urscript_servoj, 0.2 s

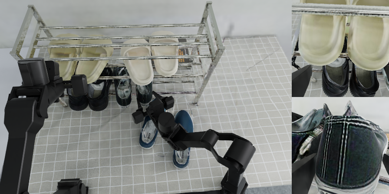R joints 49 111 43 63 24 4, 373 24 118, 90 42 -8, 42 -91 -3, 70. L joints 1 71 79 -49 0 -1, 350 302 306, 76 1 -65, 2 -100 1, 86. Camera -20 37 864, 47 -2 -88, -4 -100 0
servoj([0.8484, 1.9355, 0.7498, 1.1001, 0.4119, 0.0614]) # right
rq_move(48) # right
servoj([0.0118, 1.2378, 1.3865, -0.8545, -0.0059, -0.0136]) # left
rq_move(0) # left

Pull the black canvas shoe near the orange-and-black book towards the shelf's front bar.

servoj([0.8581, 1.9218, 0.7409, 1.0928, 0.4203, 0.0599]) # right
rq_move(165) # right
